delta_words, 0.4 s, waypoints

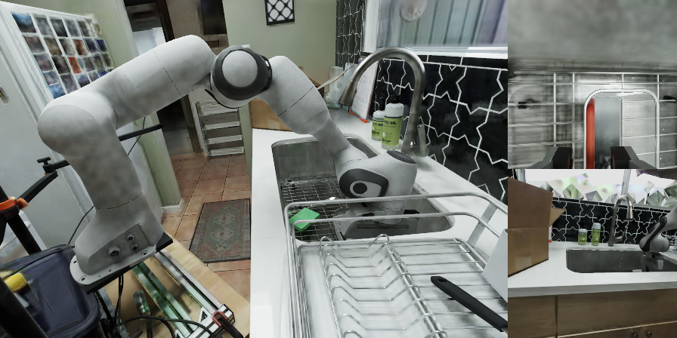R 281 558 555, -16 99 1, -99 -16 -1, 27. Camera 677, -5 44 90, 99 12 0

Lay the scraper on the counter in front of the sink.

R left 1 down 10 tipaway 0 close 1
